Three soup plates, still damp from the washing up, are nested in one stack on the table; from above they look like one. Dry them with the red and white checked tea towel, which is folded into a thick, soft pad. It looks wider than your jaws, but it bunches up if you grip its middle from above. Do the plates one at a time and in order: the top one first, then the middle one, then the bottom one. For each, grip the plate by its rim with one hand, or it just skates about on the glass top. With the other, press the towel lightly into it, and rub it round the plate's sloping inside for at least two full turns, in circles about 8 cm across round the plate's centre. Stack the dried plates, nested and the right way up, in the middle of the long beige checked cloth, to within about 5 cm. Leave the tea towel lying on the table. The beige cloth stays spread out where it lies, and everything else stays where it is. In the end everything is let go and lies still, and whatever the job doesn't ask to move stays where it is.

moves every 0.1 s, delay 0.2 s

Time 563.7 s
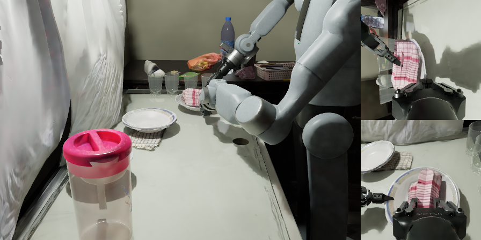C523 R519624635431570480489517598037e629506660 L520639605482550585505587450003e554587455

R474507500500500507500
R472504494499500507500
R477503484497501504500 L503500500
R482503477496501502500 L503500501
R493503469496500498500 L504499501
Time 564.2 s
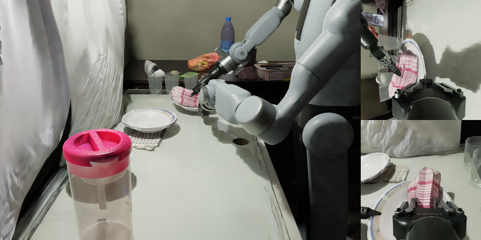C523 R506625634423560480487516598036e627518662 L518639605481550585506587450003e554587455

R502504466496499495500 L504499501
R514504466495498493500 L503499501
R523506468496498491500 L503499502
R531506479498499489500 L503500501
R536504486498499489500 L502500501
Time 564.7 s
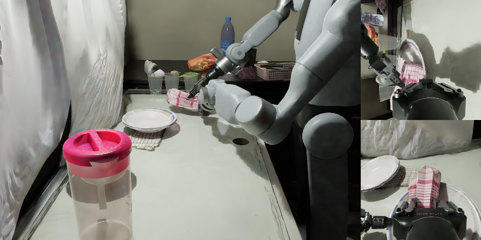C523 R506625621427564476489523597037e627520662 L518639605481550585506587450004e554586455

R539505496500498489500
R540506503501498490500 L497499500
R535506513502499493500 L497500500
R528506520503499495500 L497500499
R519508515502500496500e496483498 L496500499
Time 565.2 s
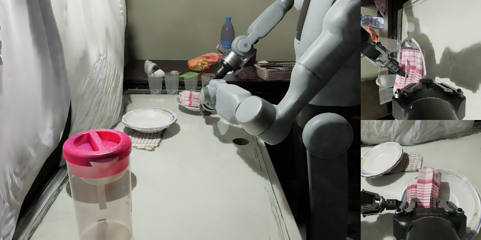C523 R520624622436573476490523597037e629509661 L520639605483550585505587450003e554587455

R512508517502500498500e495489499 L496500499
R508507519503500500500 L496500499
R507507522504500500500 L496500499
R507506512 L496500499
R503506510501500500500 L497500499
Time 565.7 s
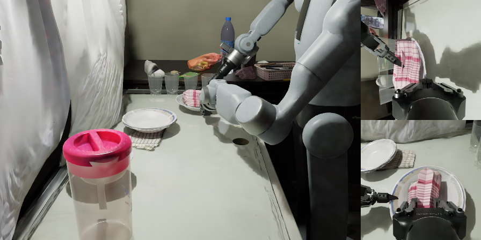C523 R522624630435573479490519598037e628503660 L520639605483550585505587450003e554587455

R499507512501501501500 L497500499
R498509512502501501500 L498500499
R500508511
R501507508501501500500
R501507508
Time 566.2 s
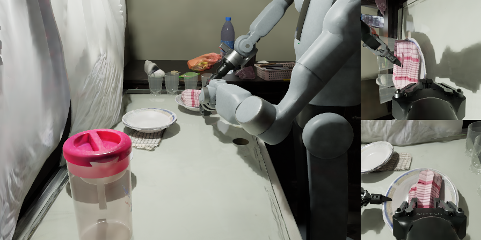C523 R520625633433571480489518598037e628505660 L520639605482550585506587450003e554587455

R502507507501500500500
R502506507501500501500
R503506507
R505507505
R506506504
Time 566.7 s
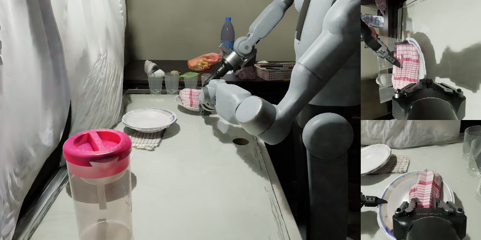C523 R518625636430569480489517598036e628506661 L519639605482550585506587450003e554587455

R506506503
R506506503
R500500500500500500500
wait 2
R502502500
R502502500
R502502500
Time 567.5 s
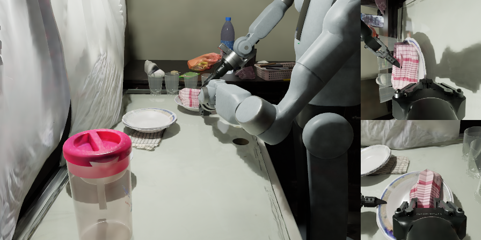C523 R517624636430569480488517598036e628508661 L519639605482550585506587450003e554587455

R502502500
R502502500
R501501500
R501501500
R501501500
R501501500
R493500504500500504500
R485500508500500508500
R477501502499501508500
R471500494499501507500
R473497483498500505500
R478497476496500503500
R488497470495499500500 L502500501
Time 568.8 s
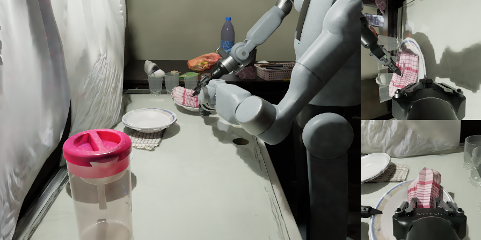C523 R507625634423560480487517598036e627516662 L519639605482550585506587450003e554587455

R497499466495499497500 L502500501
R509499467496499494500
R518499468496499492500
R526499479498498491500
R531500486499498490500
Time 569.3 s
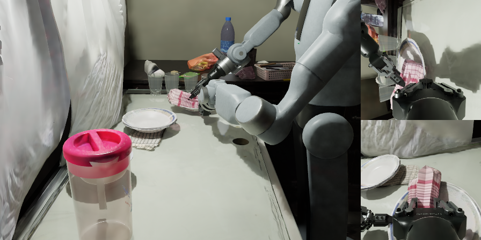C523 R508625621427564476489524597036e627519662 L519639605482550585506587450003e554587455

R535501496500499490500
R536502503500498491500
R531504512501498494500 L496500499
R526506519503499496500 L493500498
R515505526504500499500 L493500498
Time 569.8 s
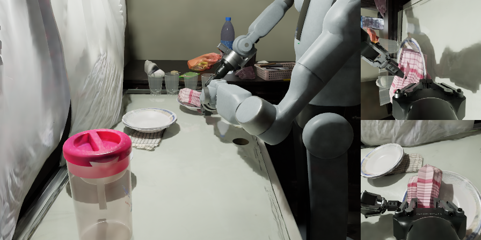C523 R520623622436572475490524597037e628507661 L521639606483550585505587450003e554587455

R509506531504500501500e494486498 L493500498
R497506531504500504500e494498500 L493500498
R488505528504500506500 L494500498
R480504520502501508500 L494500498
R480503513501501507500 L495500498
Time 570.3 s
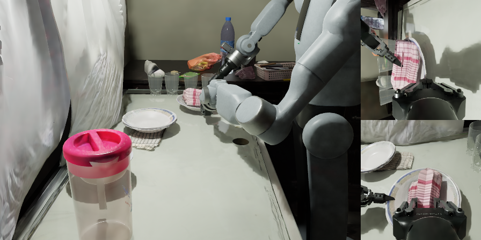C523 R519624635430568479488517598037e627504660 L521639606483550585505587450003e554587455

R481502506501500505500 L495500498
R489501505501500503500
R491500502500501502500
R490500500500501502500 L503500501
R489499498499500503500 L503500501
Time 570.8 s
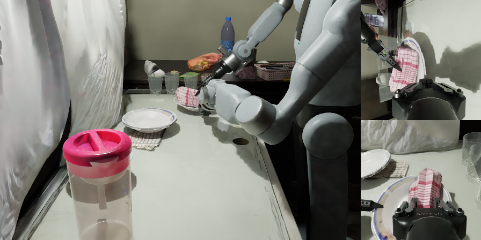C523 R513625637425563480487516598037e627511661 L519639605482550585506587450003e554587455

R491498498 L503500501
R492498499 L502500501
R492497499500500502500 L502500501
R492497498 L502500501
R492497498499501502500 L502500501
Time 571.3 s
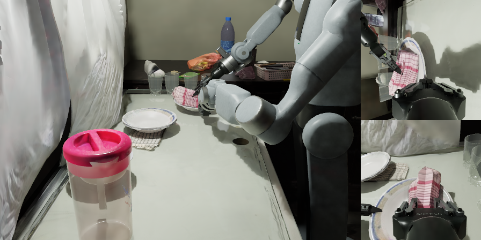C523 R510625636424562479487516598037e627515662 L518639605481550585506587450003e554587455

R492497499 L502500501
R494497500
R497497500
R498497501
R498497501
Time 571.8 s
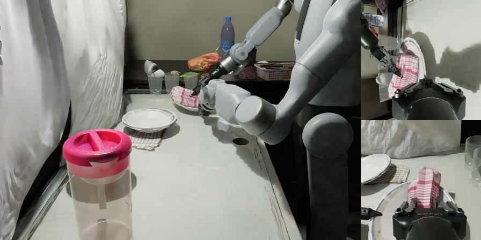C523 R508625635423560479487517598036e627516662 L518639605481550585506587450003e554587455

R500500500
hold
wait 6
R504486501500500499500
R508471502500500498500
R505475501 L498500499
